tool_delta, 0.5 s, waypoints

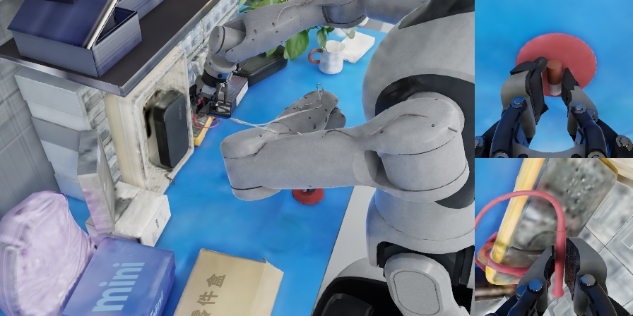R -129 882 1108, -43 90 -5, -87 -43 -24, 9. L 189 932 844, -1 100 -1, 36 0 -93, 13. Camera 955, 0 70 71, 100 0 0

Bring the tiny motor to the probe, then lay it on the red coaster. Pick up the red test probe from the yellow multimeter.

R498501500500500500491 L502501500500500501487
